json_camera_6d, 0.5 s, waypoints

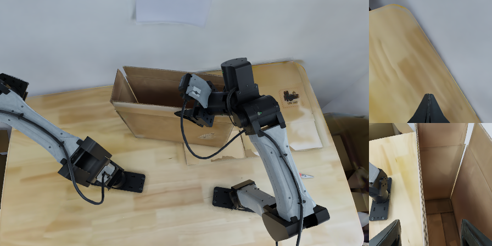R -7 -49 671, -82 -2 57, 25 -91 32, 53. L -484 -84 729, -29 -16 94, 39 -92 -4, 0. Camera 970, 0 -36 -93
{"right": {"position": [-0.007, -0.049, 0.671], "rotation": [-0.515, -0.403, -0.756, 0.246, -0.915, 0.320], "gripper": 0.053}, "left": {"position": [-0.484, -0.084, 0.729], "rotation": [-0.875, -0.358, -0.325, 0.391, -0.920, -0.038], "gripper": 0.000}}

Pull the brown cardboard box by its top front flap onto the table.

{"right": {"position": [-0.030, -0.043, 0.690], "rotation": [-0.685, -0.338, -0.645, 0.143, -0.931, 0.337], "gripper": 0.054}, "left": {"position": [-0.484, -0.084, 0.729], "rotation": [-0.875, -0.359, -0.324, 0.391, -0.920, -0.038], "gripper": 0.000}}
